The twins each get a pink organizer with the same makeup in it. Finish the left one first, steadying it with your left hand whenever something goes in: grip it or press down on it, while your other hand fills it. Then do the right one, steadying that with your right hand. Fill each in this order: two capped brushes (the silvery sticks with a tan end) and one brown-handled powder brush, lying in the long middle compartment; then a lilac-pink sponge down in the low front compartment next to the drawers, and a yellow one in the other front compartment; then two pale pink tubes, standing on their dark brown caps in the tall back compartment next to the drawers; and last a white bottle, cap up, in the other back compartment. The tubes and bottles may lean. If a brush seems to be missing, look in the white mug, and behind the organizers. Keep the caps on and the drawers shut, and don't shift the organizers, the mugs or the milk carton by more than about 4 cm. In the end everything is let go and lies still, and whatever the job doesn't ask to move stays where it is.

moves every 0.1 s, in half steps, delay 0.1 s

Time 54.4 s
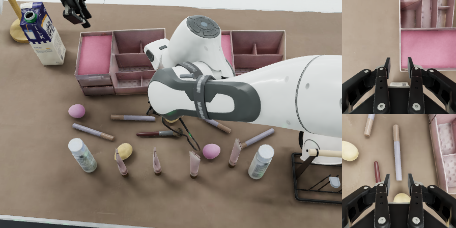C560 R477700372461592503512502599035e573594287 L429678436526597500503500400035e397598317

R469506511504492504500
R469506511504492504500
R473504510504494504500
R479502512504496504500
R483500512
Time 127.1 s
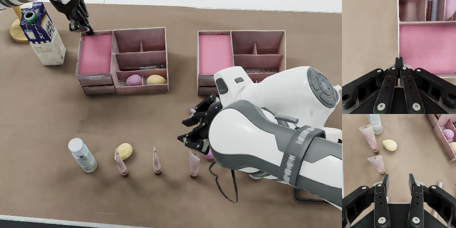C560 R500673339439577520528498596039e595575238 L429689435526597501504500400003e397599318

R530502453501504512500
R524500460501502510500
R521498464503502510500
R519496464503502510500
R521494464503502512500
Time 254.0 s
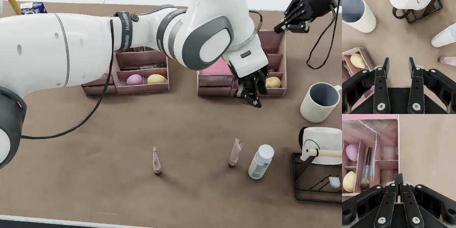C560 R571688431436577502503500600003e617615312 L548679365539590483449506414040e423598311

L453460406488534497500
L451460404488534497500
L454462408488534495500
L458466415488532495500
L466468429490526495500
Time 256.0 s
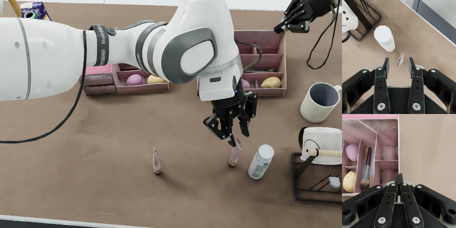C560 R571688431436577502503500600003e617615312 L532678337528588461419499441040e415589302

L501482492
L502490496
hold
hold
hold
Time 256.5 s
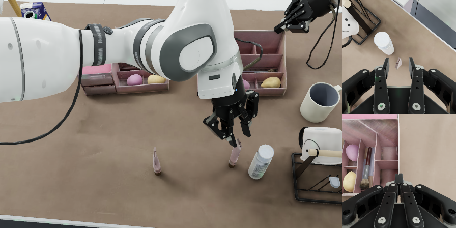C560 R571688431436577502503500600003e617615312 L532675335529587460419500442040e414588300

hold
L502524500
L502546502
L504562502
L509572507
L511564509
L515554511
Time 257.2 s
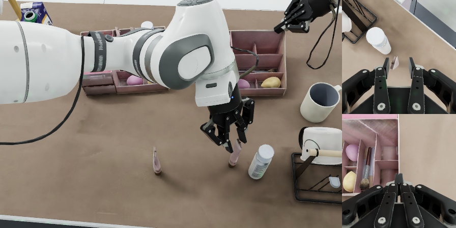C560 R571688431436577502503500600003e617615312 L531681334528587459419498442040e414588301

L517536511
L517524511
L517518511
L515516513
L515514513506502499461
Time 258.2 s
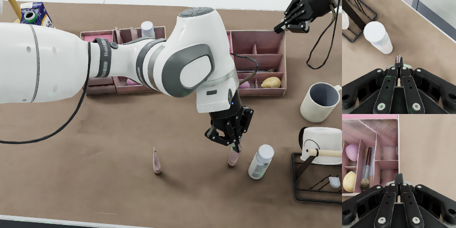C560 R571688431436577502503500600003e617615312 L532687335529587459419500442003e415590304

L502504504
L500504504
hold
hold
hold
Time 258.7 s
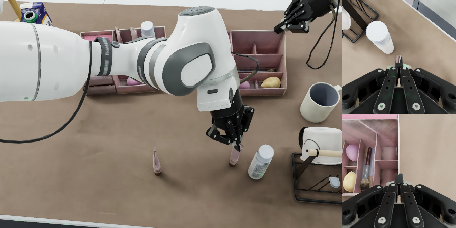C560 R571688431436577502503500600003e617615312 L533687336529586459419500442002e415591305

L498502498
L498484504500496502499
L499466508500492500499
L502442540500478500499
L506420570500466500499
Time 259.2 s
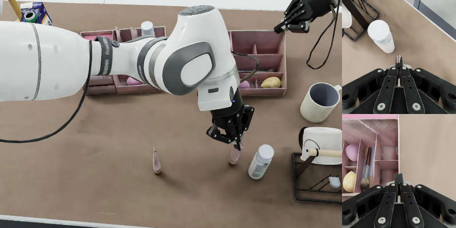C560 R571688431436577502503500600003e617615312 L533686337530587460420499440002e415591305

L511404597500454500499
L510396612500448498499
L509402602500452498499
L510412589500456498499
L513420575500462498499
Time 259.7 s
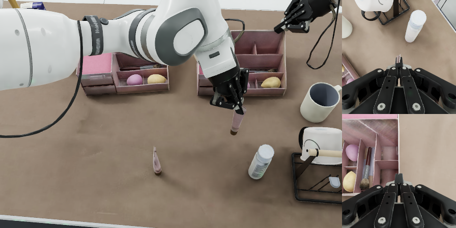C560 R571688431436577502503500600003e617615312 L535675357540587470441499419002e414592306

L516424571500462498499
L519426573502464498499
L521428574502464498499
L521430576500464498499
L523432580500464496499
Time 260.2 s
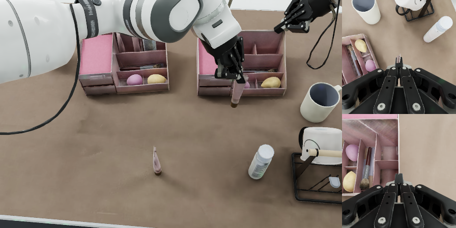C560 R571688431436577502503500600003e617615312 L536666372545587481463499407002e416592307

L523432580500464496499
L525434582499464494499
L526434584499464494499
L526434584499466494499
L526436586499466494499
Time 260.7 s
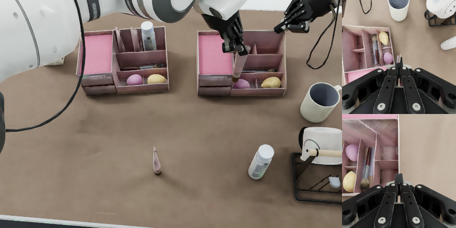C560 R571688431436577502503500600003e617615312 L537659389547588494486500401002e419596310

L526438588497464494499
L524440588497464494499
L522448588497466494499
L520456589498466496499
L520460589498466496499
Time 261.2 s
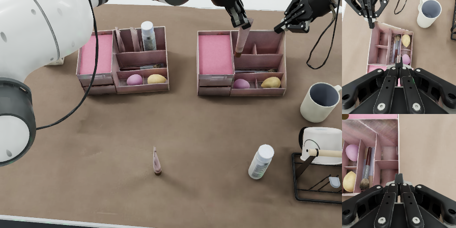C560 R571688431436577502503500600003e617615312 L540655406548588506511501401002e425604316

L519482583497466494499
L519500575497466494499
L514510563497468494499
L512498549497476492499
L511492533499480492499
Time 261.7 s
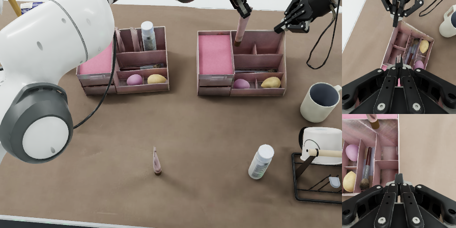C560 R571688431436577502503500600003e617615312 L542661421544589515532501405002e433615321

L506488522501482492499
L503486516501482492499
L499484508501484494499
L496484504502486496499
L494482501502488496499
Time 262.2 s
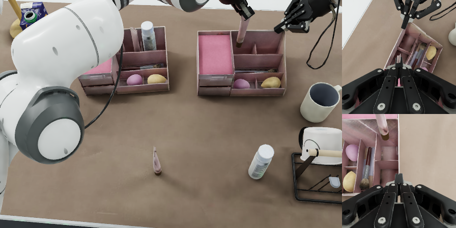C560 R571688431436577502503500600003e617615312 L544667425544588520542500409002e436619322

L494480501502490496499
L492480499502490496499
L490480499500490496499
L490474499500492496499
L490468497500494498499
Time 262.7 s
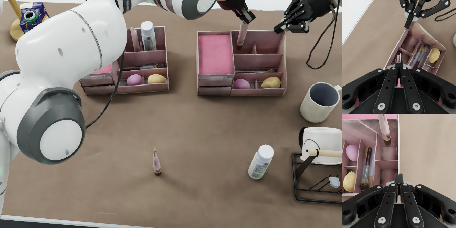C560 R571688431436577502503500600003e617615312 L545671426543588522546500411002e436619322

L490462497
L492460497
L492460497
L492458497
L492462497
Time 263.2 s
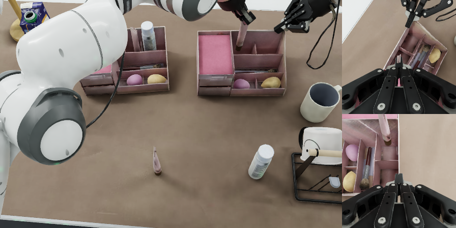C560 R571688431436577502503500600003e617615312 L545671426542588523548500412002e436619322

L492472497
L491486495
L493500493
L495508492
L499508494
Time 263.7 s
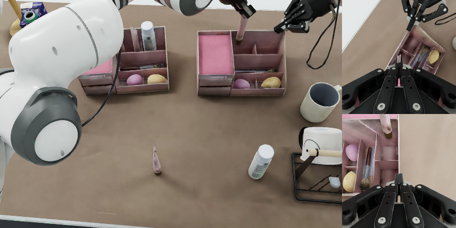C560 R571688431436577502503500600003e617615312 L544666426543587525549501413002e435616321

L501504494
L504498496
L504496496
L504496498
L502496498
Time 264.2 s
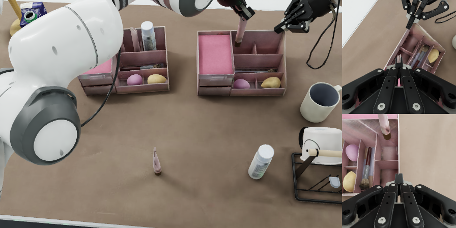C560 R571688431436577502503500600003e617615312 L543667426543587524549500413002e435616321

hold
hold
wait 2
L504526502
L507550505
L507578505
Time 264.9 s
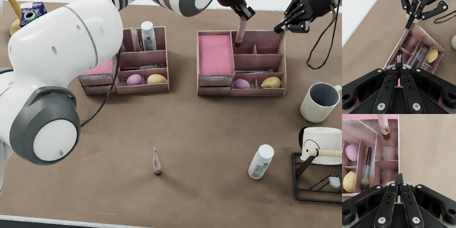C560 R571688431436577502503500600003e617615312 L543668425542588523549499413002e435616321

L507596509
L507584513506502495499
L507572513506502495499
L505558514506502495499
L507540513506502497499
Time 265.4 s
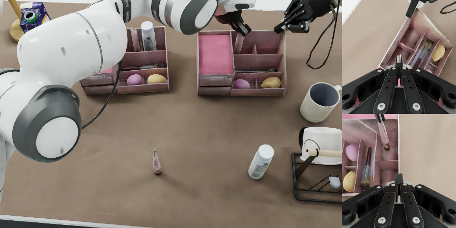C560 R571688431436577502503500600003e617615312 L543682424542588522549498413002e434618323

L507528511506502497499
L509516513506502497499
L509510513506502497499
L507506515506502497499
L507506515506502497499
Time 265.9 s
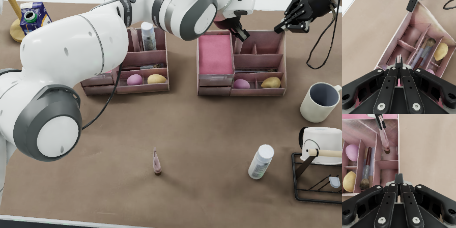C560 R571688431436577502503500600003e617615312 L543686424542588522549498413002e434619323

L507506515506502497524
L509506515506502497524
L509508513506500497524
L507506509504500498510
L505506508
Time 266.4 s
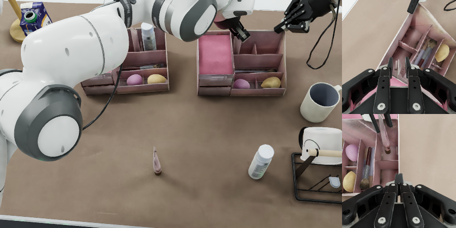C560 R571688431436577502503500600003e617615312 L544686425544587523548499412026e434619323

L502502504
hold
L500496502
L500496502
hold
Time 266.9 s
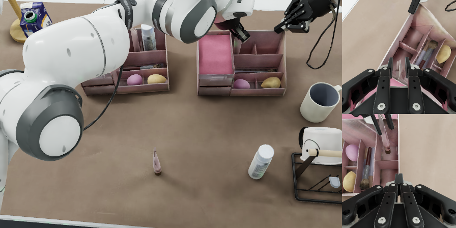C560 R571688431436577502503500600003e617615312 L544687426544587523548499412026e435620324

hold
L500480500
L500462500
L500426498500500502506
L495396494498500504506
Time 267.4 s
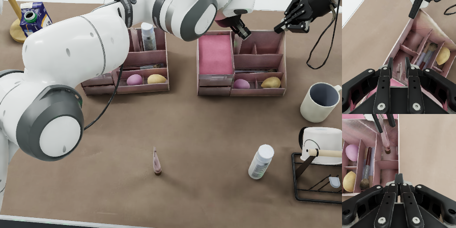C560 R571688431436577502503500600003e617615312 L545684427545586525548500412026e435619323

L479400470498492504509
L463416445500484502500
L451444428500478502500
L434476410500472502500
L417498401500470502500
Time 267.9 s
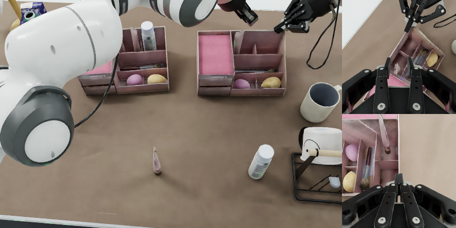C560 R571688431436577502503500600003e617615312 L545667423545584529552501415035e433611318

L406510396500468502500
L414514413500474504500
L412514414500472504500
L412512412502470502500
L413512405504468502500
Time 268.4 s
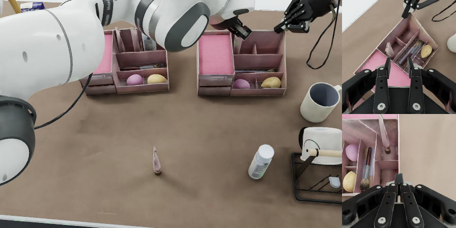C560 R571688431436577502503500600003e617615312 L536666410542583536564501423035e426595305

L426510418504474502500
L424508414504474502500
L422508413504472500500
L417510407504470500500
L429510420504476500500
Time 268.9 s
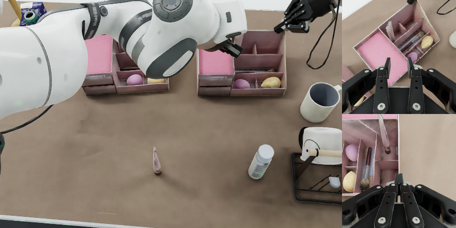C560 R571688431436577502503500600003e617615312 L528667398536582545575503434035e421586293

L426508416504476498500
L424508414504474498500
L417512407506470497500
L431510422504476498500
L429508420504476496500
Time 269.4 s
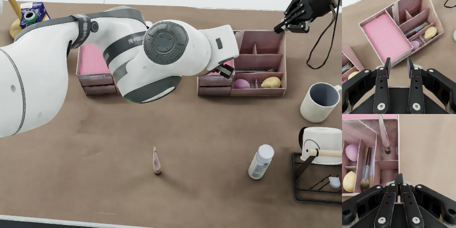C560 R571688431436577502503500600003e617615312 L519669385530580552584504445035e416581282

L424508418504474496500
L420510411506470495500
L431508424504476498500
L428508418506476499500
L422508417506472499500
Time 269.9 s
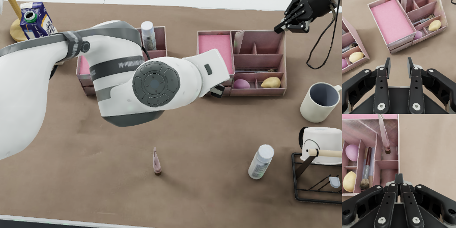C560 R571688431436577502503500600003e617615312 L512670373525578557590502457035e410578272

L416510409506468499500
L425508426506474501500
L419506427508474501500
L415506425510472501500
L410508418510468499500
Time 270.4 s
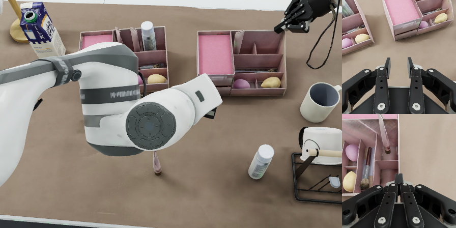C560 R571688431436577502503500600003e617615312 L504672360519577561595501469035e404577261

L422506433510474501500
L418504431510472501500
L415504429510470499500
L415508427510470499500
L422508433510472499500
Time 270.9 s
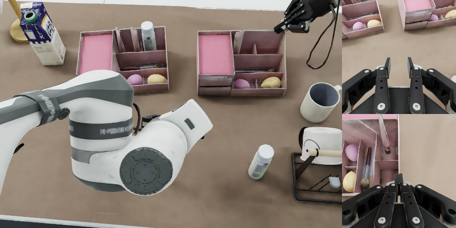C560 R571688431436577502503500600003e617615312 L496673348511575566598501482035e399577249

L426506438508474499500
L431506448506476497500
L438506455506478497500
L440506463506480497500
L445506469504482500500
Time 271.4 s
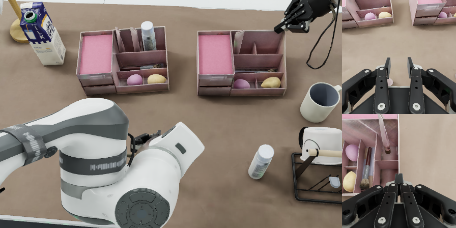C560 R571688431436577502503500600003e617615312 L489673338504572569600501493035e393579240

L449506472504484500500
L452506474504484500500
L453506474504484498500
L452506474504484498500
L454504478504486500500
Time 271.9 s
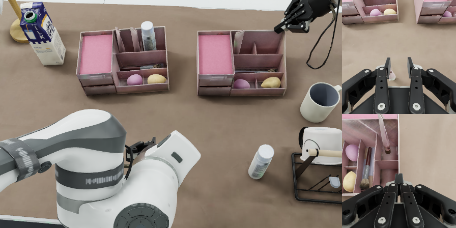C560 R571688431436577502503500600003e617615312 L487674335502572569600500497035e391580237

L456504482504488500500
L461502487504490500500
L461504489504490500500
L463504491504490500500
L463504491504490500500
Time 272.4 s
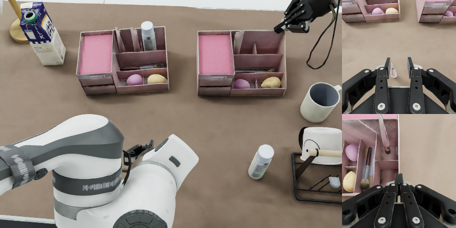C560 R571688431436577502503500600003e617615312 L486674333501572569600500498035e390581236

L469502493504492500500
L478498496504494500500
L488496499
L496498502
L502500504
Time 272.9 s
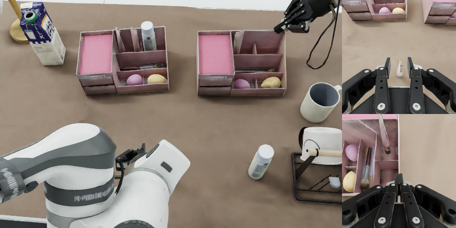C560 R571688431436577502503500600003e617615312 L481674332498570571600500502035e388583232

L504502504
L504504504
L506504503
L506504501
L508504501
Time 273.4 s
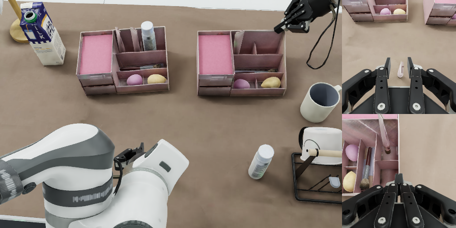C560 R571688431436577502503500600003e617615312 L481674332498570571600500503035e387583231

L508504501
L508504501
L508504501
L508502501
L506502501
L506500501
hold
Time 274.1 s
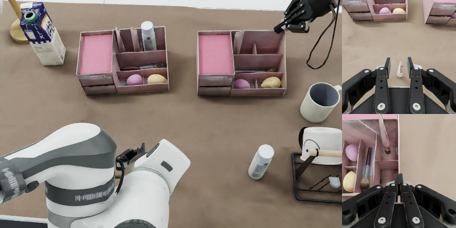C560 R571688431436577502503500600003e617615312 L482675332498571571600500503035e388582232

hold
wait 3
L500522500
L500544500
L500562500
L498574500
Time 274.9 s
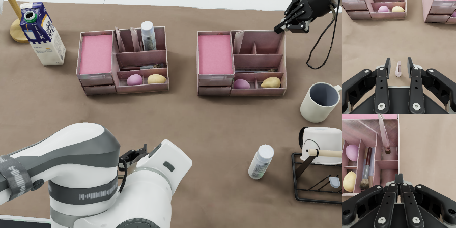C560 R571688431436577502503500600003e617615312 L482677332498571570600500503035e390582233

L496562502
L496548502
L496526504
L496512504
L496502502
